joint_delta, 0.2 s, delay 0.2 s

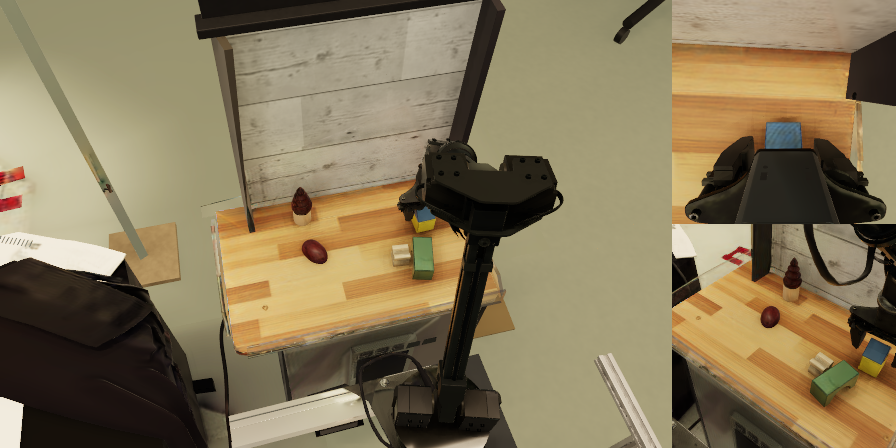R joints -17 17 25 8 39 -26, 320 -98 43, 18 0 -98, 4 -100 1, 49. Camera -142 156 744, 55 -13 -83, -23 -97 0

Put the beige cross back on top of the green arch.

R498480485494537507501
